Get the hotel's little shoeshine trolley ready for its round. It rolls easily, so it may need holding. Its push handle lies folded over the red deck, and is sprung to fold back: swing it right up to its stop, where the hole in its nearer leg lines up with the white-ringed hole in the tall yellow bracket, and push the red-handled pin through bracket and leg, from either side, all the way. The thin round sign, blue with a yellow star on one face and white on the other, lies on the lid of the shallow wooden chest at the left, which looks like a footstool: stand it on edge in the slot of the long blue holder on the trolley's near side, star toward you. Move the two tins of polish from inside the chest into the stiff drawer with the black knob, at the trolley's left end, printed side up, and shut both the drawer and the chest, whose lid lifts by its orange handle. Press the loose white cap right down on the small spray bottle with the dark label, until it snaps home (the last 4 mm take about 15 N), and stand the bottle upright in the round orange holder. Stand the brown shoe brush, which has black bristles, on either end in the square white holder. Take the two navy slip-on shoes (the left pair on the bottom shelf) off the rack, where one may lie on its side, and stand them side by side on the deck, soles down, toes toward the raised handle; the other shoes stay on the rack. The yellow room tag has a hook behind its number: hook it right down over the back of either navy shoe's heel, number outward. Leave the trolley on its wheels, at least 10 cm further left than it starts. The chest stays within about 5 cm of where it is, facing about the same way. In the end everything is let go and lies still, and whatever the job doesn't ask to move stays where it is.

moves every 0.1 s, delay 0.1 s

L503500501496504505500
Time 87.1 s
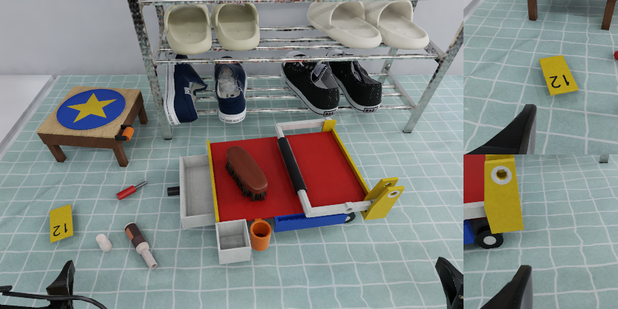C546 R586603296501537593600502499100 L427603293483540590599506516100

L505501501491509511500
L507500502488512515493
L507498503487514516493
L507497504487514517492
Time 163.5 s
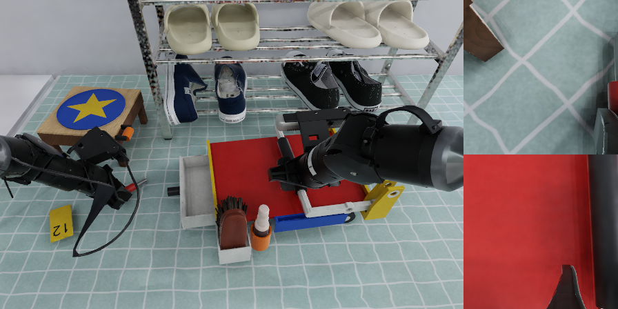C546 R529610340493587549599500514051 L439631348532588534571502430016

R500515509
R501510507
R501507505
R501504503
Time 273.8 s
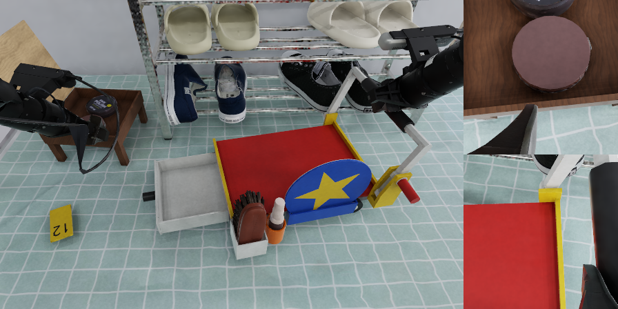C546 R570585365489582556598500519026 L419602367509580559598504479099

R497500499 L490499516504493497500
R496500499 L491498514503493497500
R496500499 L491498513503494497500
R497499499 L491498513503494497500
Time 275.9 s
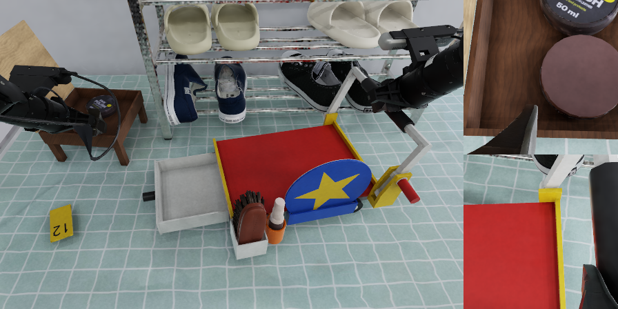C546 R570585365489582556598500519026 L415605375506578562599501489099

R497500500 L492512523503497499500
R497499499 L493511522503497499500
R497499499 L494507520503498499500
R497500500 L495505518503498499500
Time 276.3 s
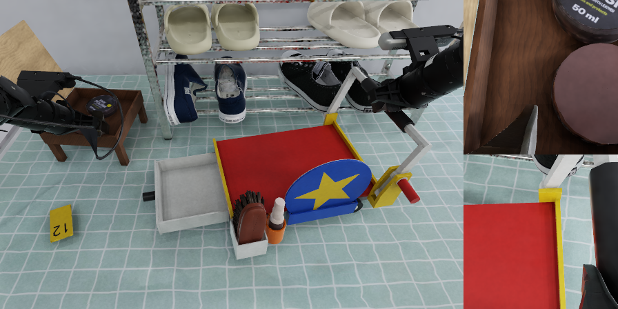C546 R570585365489582556598500519026 L413610379505578562600501491099

R497500500 L496504516503498499500
R497500499 L496502513503498500500
R497499499 L497501513503498500500
R497500499 L498501512503499500500
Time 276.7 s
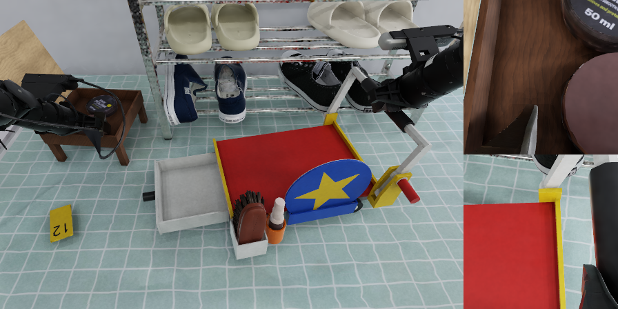C546 R570585365489582556598500519026 L412613382505578563600501492099

R497500500 L499501513
R497500500 L500501512
R497499499 L501501510
R497499499 L501500509
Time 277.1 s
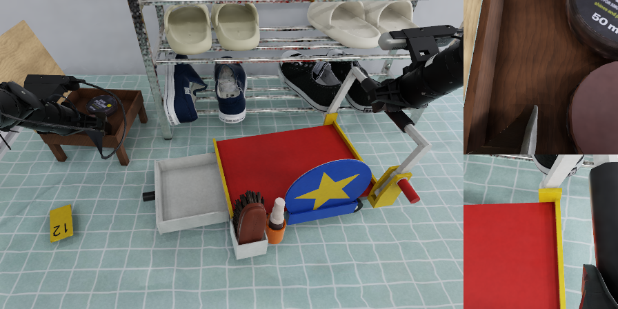C546 R570585365489582556598500519026 L412614383504577563600501492099

R497500500 L500499508
R497500500 L500498507
R497499499 L500498506502499499460
R497499499 L500498506502499499460
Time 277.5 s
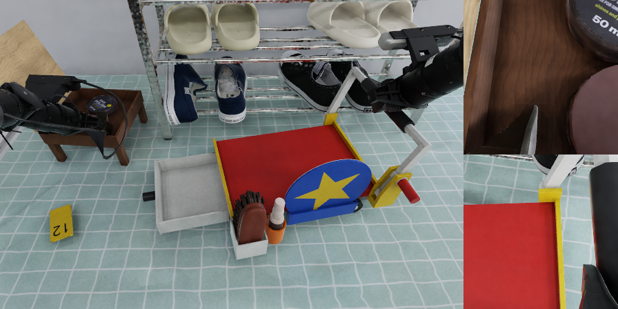C546 R570585365489582556598500519026 L412615384504577563600501492085

R497500499 L500498506501499499460
R497500499 L500497505501499499460
R497499499 L500498505501499499460
R497499500 L500498505501499499460
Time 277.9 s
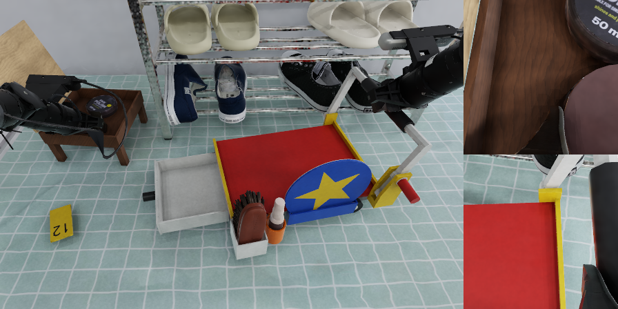C546 R570585365489582556598500519026 L412615384504577564600501492072

R496500500 L500497505
R497500499 L500498505
R497499499 L500498505
R497500500 L500498505
R497500499 L500498505
R497499499 L500498505
R497500500 L500498503
R496500499 L501498502
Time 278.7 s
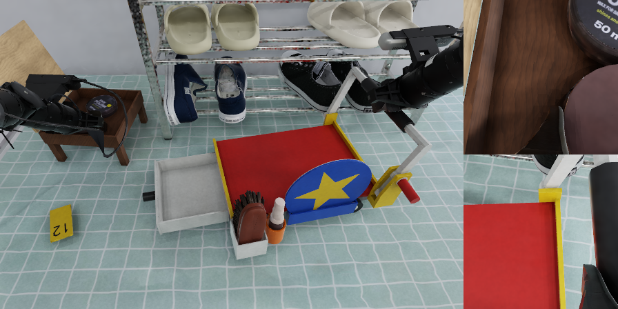C546 R570585365489582556598500519026 L412615385504577564600500493072

R497499499 L501498501
R497500499 L501498501
R497499500 L501498501
R496500499 L501498501
R497500499 L501498501
R497499500 L500498501
R497499500
R497500499
R497500499
R497500499500499500524 L500486499
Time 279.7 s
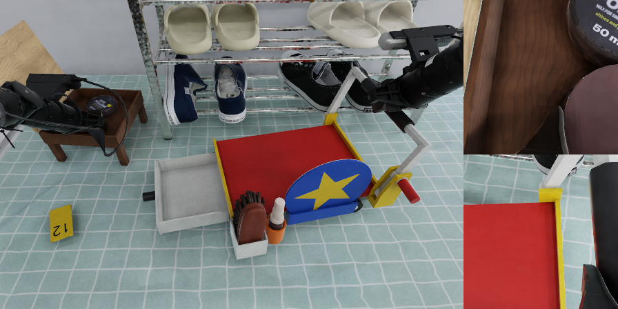C546 R570585365489582556598500519026 L412615385505577564600500493072

R496500499500499500524 L501473497
R496499499500499501513 L507463493499500497490
R494499499 L513456491498499494490
R493499499 L524462487495498488490
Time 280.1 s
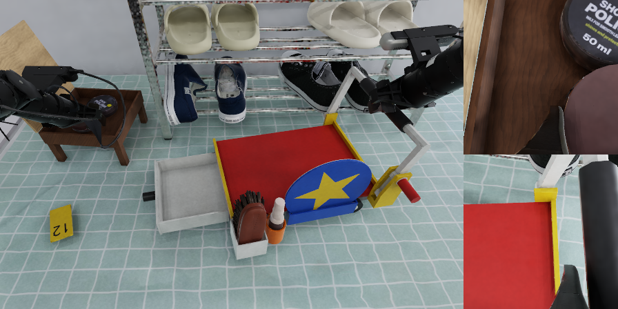C546 R571585365491582556598499518049 L414606384507578563600496493072

R492499499 L533470484492497484490
R492499499 L525483487493498488490
R494488491 L527484486493498487490
R495477482 L530482485492498485490
